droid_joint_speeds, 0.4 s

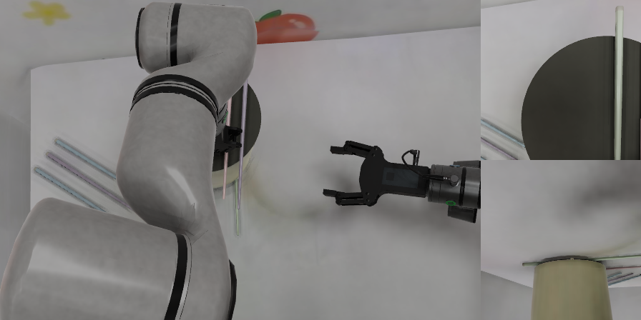R joints -1 103 -87 -63 -73 -77 -110, 310 -149 124, 39 85 -36, -91 41 -3, 62. L joints -132 -97 58 -53 156 64 179, 368 36 213, 0 0 -100, -25 -97 0, 13. Camera 183 34 902, 22 -5 -97, -22 -98 0

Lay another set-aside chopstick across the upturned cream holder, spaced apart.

[0.00, 0.00, 0.00, 0.00, 0.00, 0.00, 0.00, 0.00, -0.04, 0.06, 0.03, -0.01, 0.00, 0.07, 0.01, 0.77]
